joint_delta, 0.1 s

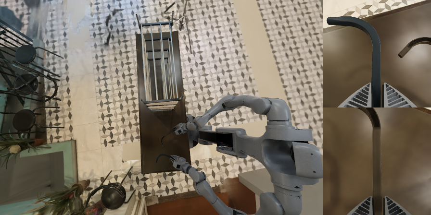R joints -86 -22 -35 -105 26 -62 -13, 435 -56 148, 44 20 -88, 51 -86 6, 13. L joints 76 60 38 -120 -85 43 42, 462 191 250, 49 -14 -86, -26 -96 1, 13. Camera 567 -132 1399, 0 -13 -99, -100 -2 0

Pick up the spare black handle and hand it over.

R429329530339509568586487 L500500500500500500500487
